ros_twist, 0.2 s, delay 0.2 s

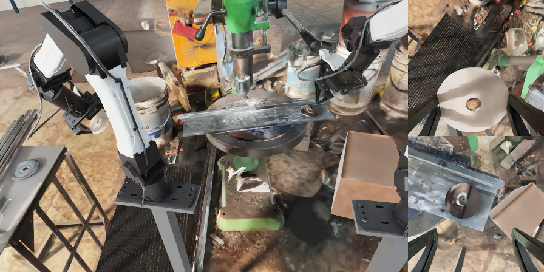R 386 -165 599, 35 26 -90, 58 -81 -1, 94. L 198 540 607, 52 -6 -85, 66 -61 44, 80. Camera -413 4 1065, 75 24 -61, 22 -97 -11

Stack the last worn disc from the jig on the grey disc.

right_twist: {linear: {x: 0.026, y: 0.055, z: -0.055}, angular: {x: -0.09, y: 0.13, z: -0.13}}
right_gripper: {position: 0.093}
left_twist: {linear: {x: -0.042, y: 0.114, z: -0.036}, angular: {x: 0.04, y: 0.22, z: 0.24}}
left_gripper: {position: 0.066}
